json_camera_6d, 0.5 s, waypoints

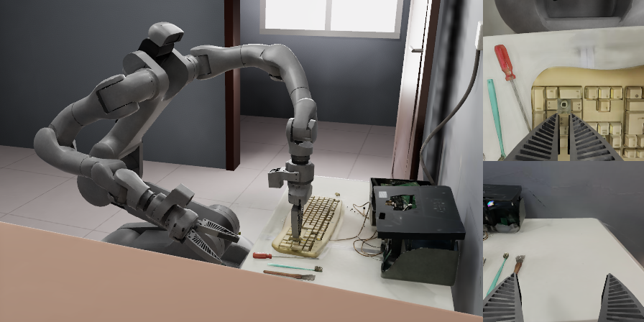R -38 237 1386, 85 50 -14, -33 32 -89, 119. L 174 225 1642, 0 94 34, 35 -32 88, 12. Base. Camera 831, 0 -94 -34
{"right": {"position": [-0.038, 0.237, 1.386], "rotation": [0.402, -0.801, -0.443, -0.335, 0.322, -0.885], "gripper": 0.119}, "left": {"position": [0.174, 0.225, 1.642], "rotation": [-0.936, -0.120, 0.330, 0.351, -0.320, 0.880], "gripper": 0.012}, "base": [0.000, 0.000, 0.000]}

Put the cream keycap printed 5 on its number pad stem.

{"right": {"position": [-0.039, 0.237, 1.386], "rotation": [0.408, -0.798, -0.443, -0.335, 0.321, -0.886], "gripper": 0.119}, "left": {"position": [0.173, 0.234, 1.644], "rotation": [-0.936, -0.115, 0.332, 0.352, -0.322, 0.879], "gripper": 0.006}, "base": [0.000, 0.000, 0.000]}
